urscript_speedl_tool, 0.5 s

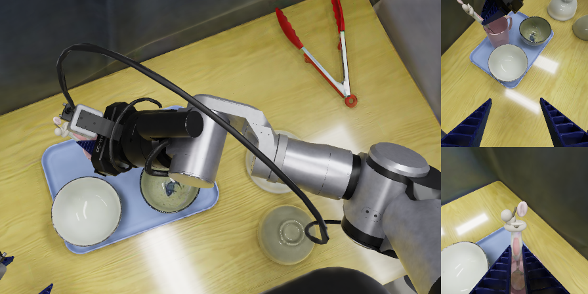R -242 880 247, -80 57 18, 22 0 98, 17. L -289 810 13, 35 77 54, 84 0 -54, 74. Camera 1014, 0 97 25, 100 0 0

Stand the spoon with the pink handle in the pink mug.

speedl(in_tool([-0.001, -0.003, 0.002, 0.00, 0.00, 0.00]), a=5) # right
rq_move(255) # right
speedl(in_tool([0.000, 0.000, 0.000, 0.00, 0.00, 0.00]), a=5) # left
rq_move(72) # left
